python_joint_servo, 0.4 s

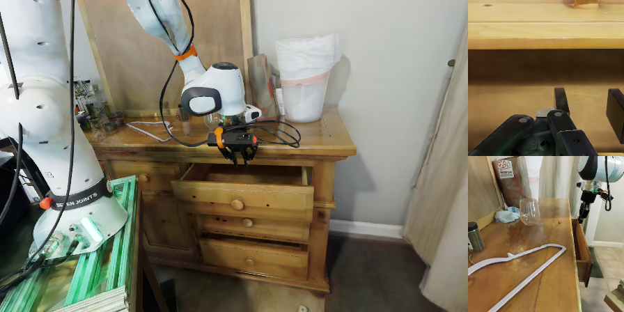R joints 9 13 4 -149 31 169 -72, 448 93 -46, 9 15 -98, -83 56 1, 34. Camera 230 -579 348, 25 86 -45, 94 -33 -11
arm.servo_j([0.153, 0.235, 0.073, -2.599, 0.534, 2.948, -1.258])
arm.gripper.move(0.034)

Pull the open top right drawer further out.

arm.servo_j([0.040, 0.457, 0.199, -2.494, 0.623, 3.085, -1.373])
